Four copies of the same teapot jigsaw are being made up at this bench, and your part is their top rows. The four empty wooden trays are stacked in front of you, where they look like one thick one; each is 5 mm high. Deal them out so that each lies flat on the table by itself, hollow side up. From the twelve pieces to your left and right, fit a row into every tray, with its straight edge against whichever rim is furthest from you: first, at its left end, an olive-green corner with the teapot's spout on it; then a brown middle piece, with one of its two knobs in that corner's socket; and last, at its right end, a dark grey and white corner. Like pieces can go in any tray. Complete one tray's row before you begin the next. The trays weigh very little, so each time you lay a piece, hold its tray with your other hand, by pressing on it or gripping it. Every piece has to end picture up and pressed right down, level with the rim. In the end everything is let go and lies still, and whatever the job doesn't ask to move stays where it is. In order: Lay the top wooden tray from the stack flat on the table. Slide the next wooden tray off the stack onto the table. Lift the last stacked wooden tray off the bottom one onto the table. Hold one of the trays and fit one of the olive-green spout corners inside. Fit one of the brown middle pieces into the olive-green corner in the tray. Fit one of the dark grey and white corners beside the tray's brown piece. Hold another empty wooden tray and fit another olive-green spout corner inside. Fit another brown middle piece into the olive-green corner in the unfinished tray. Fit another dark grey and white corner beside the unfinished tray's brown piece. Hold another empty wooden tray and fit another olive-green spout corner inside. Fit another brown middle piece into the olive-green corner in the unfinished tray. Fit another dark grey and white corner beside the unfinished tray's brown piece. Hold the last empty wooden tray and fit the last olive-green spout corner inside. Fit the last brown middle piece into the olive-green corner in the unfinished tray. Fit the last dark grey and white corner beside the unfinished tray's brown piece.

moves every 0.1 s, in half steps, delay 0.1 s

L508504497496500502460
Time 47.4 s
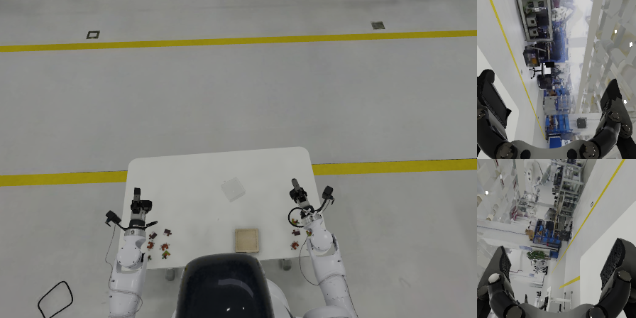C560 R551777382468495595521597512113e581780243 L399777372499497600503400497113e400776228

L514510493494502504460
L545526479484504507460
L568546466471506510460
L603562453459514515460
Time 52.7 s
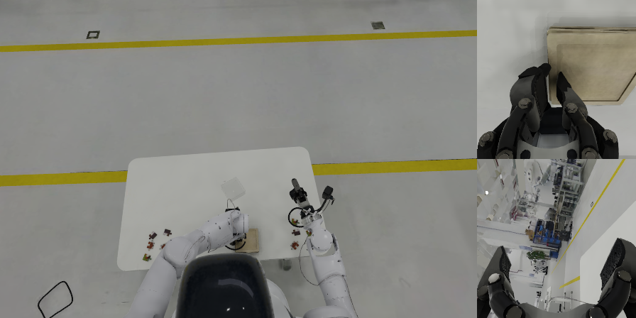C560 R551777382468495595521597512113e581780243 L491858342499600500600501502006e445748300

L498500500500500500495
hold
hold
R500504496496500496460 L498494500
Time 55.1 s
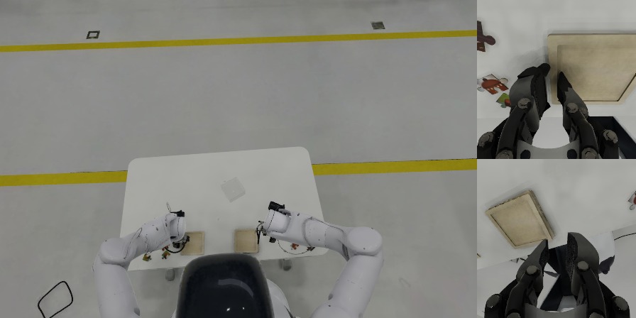C560 R526840343493599508595509471021e588734304 L426862340498600499600502503011e398740296

R449568509493446487500 L508500501
R466542506498466494500 L510500501
R484522503500484496500 L510500501
R496510500500494498500 L510500501
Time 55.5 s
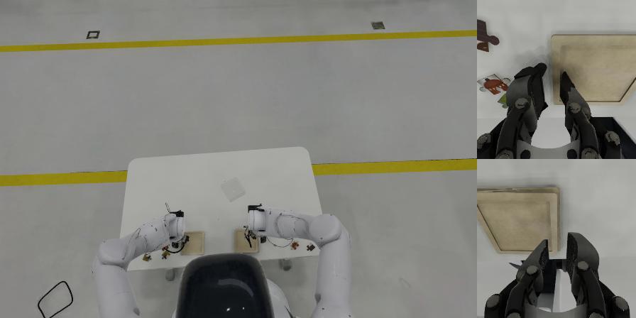C560 R516852344499600501600501502021e567735314 L425862340498600500600502503014e398740296

R500504500 L510500501
L510500501
L510500501
L510500501
L510500501
L510500501
L510500501
L510500501
L510500501
L510500501
L510500501
L510500501
R499514492498504500500 L510500501
R497526486498510500500 L510500501
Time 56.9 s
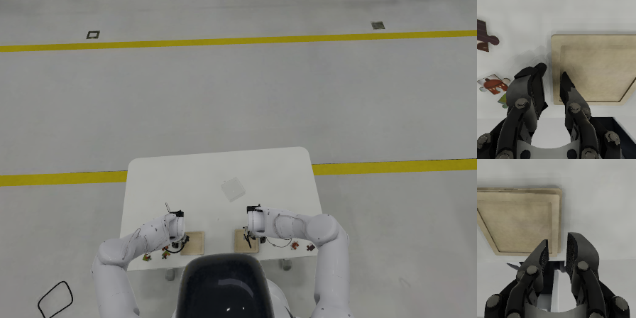C560 R516853344500600501600500503021e565736314 L425862340498600500600502503014e398740296

R495530486498508500500 L510500501
R495526492 L510500501
R496516498 L510500501
R498508498 L510500501
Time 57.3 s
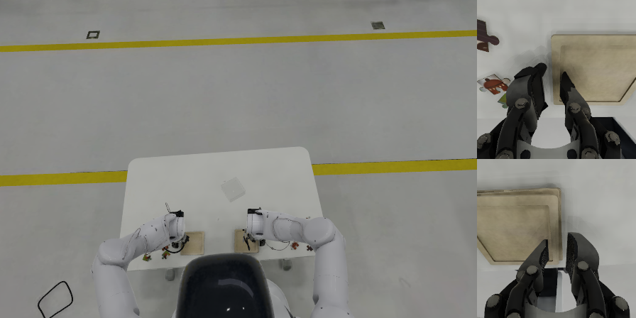C560 R516859342500600500600500499021e564740313 L425862340498600500600502503014e398740296

L510500501
L510500501
L510500501
L510500501
L508500501
L510500501
L510500501
L510500501
L510500501
L510500501
L510500501
L508500501
L510500501
R498502500 L510500501
R498504500 L508500501
L510500501
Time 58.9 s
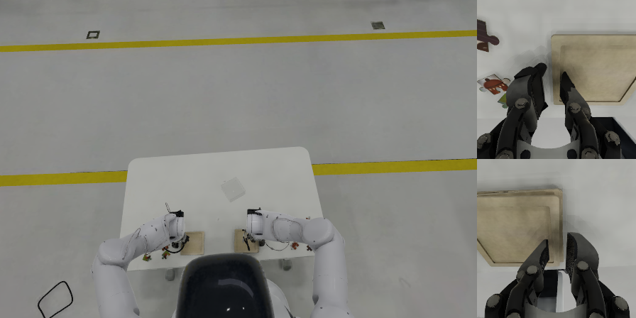C560 R516859342500600500600500499020e563740312 L425862340498600500600502503014e398740296

L510500501
L508500501
L508500501
L510500501
L510500501
L510500501
L508500501
L508500501
L510500501
L510500501
L510500501
L510500501
R502502498500500500481 L510500501
R502502498500500500481 L508500501
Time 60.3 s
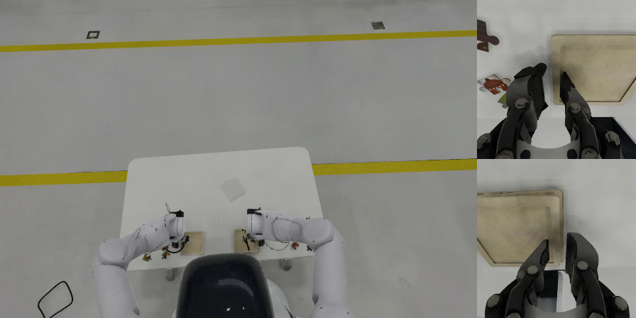C560 R515859342499600500600501499014e563740312 L425862340498600500600502503014e398740296

R504502496500500498491 L508500501
R504502496500500500494 L510500501
R504502496500500500494 L510500501
R504502496500500500494 L510500501
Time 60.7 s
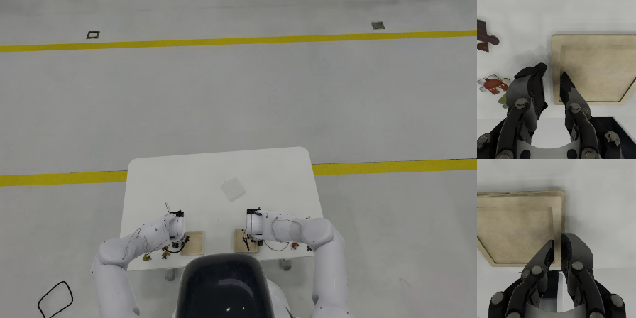C560 R515859342499600501600501499007e563740312 L425862340498600500600502503014e398740296

R504502496 L508500501
R504500496 L508500501
R504500496 L510500501
R504502496 L510500501
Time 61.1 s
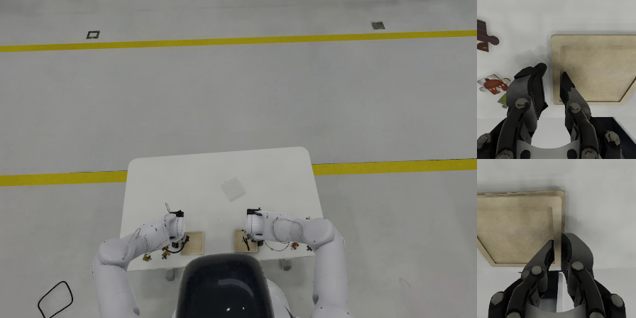C560 R515859342499600501600501500007e563740312 L425862340498600500600502503014e397740296

R504502496 L510500501
R502502496 L508500501
R502502498 L508500501
R502502498 L510500501
R504502498 L510500501
R504494498 L510490501
R506488496 L510480501
R540478501 L532464504500502500505
R572470509 L551450511
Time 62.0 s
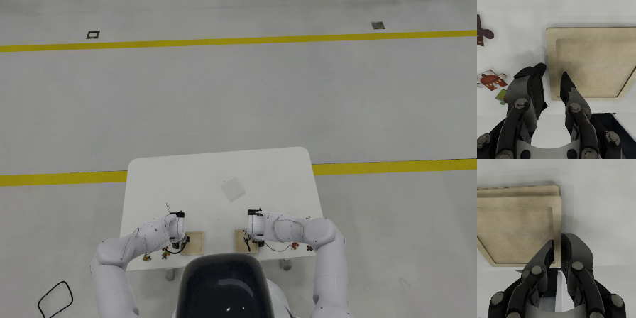C560 R517858341499600500600501500007e566739312 L427860339498600499600502503016e398739296

R607484513500498498494 L601462513
R618498510 L633478515502504496500
R616516508500498500494 L654490510500506496500
R604528507 L650494510500506498500
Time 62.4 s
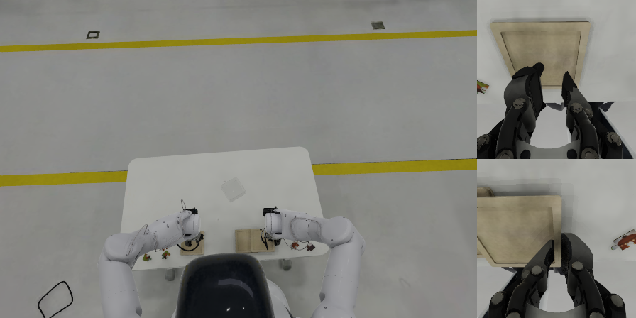C560 R537857343499600500600501502007e577734310 L446855340498600499600502502019e405738300

R564524504 L652498510
R526516500 L654498508
R500508502 L644500508502504498500
R498506504 L634502507
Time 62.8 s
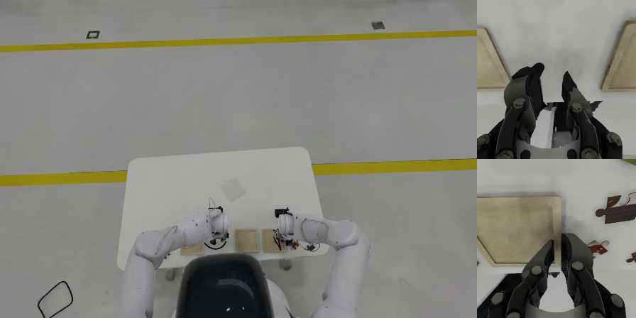C560 R548862343500600500600500502007e581735308 L474855342498600499600502499019e426743303

R496502504 L592500504
R496502502 L556498502
R498500502500500500514 L520500505
R498500502500500500509 L508498505
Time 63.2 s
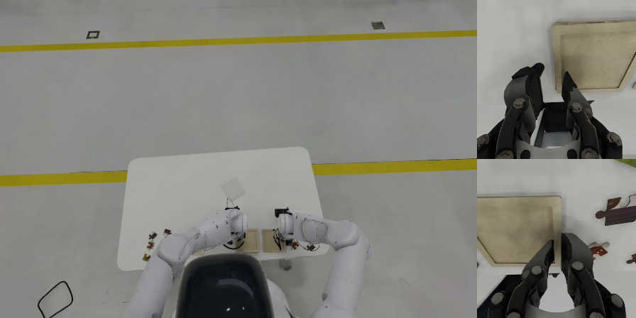C560 R548862343500600500600500502008e581735308 L490855342498600500600502499019e441746301

R498500502500498500507 L504498502
L504496502
L504496502
L504496504
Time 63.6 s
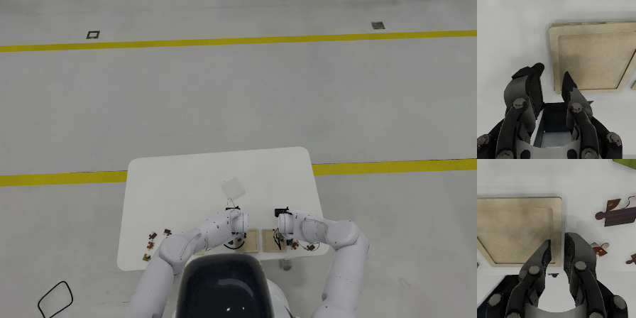C560 R548862343500600500600500502015e581735308 L490856342498600500600502499019e442746301

L504496502
L502498502
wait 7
L502512498500496500500
L502524496500490500500
L503530490498490500500
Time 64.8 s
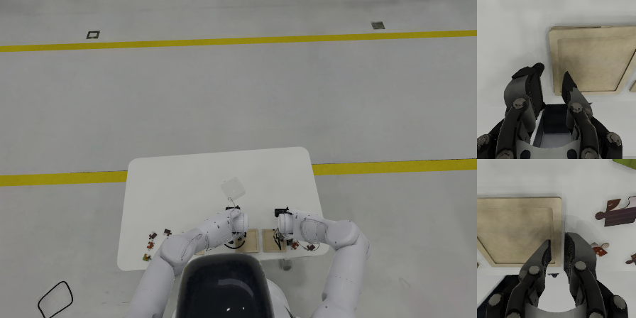C560 R548862343500600500600500502015e581735308 L491857343498600501600502500019e443747300

L503528490498494500500
L502518494
L500512494
L498506496498500500494
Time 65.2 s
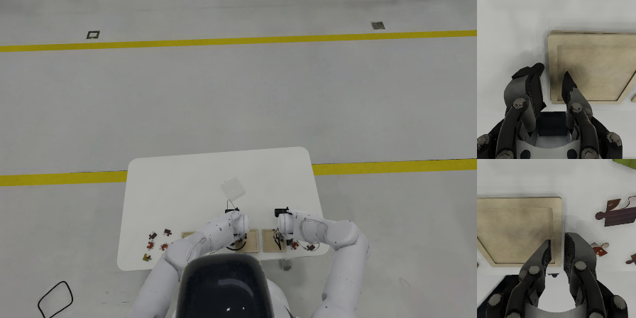C560 R548862343500600500600500502015e581735308 L491861343499600500600501504019e447750298

L498502496498500500494
L498502496500500500493
L498502496
L498502496500500500488
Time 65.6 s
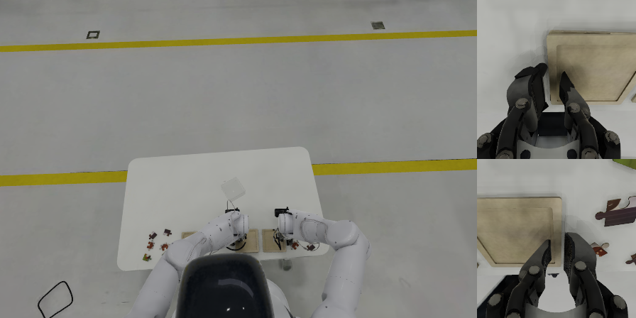C560 R548862343500600500600500502015e581735308 L491861342499600500600501504012e447750298

L498502498500500500489
L500500500500500500495
L500500500500500500495
L500500498500500500495
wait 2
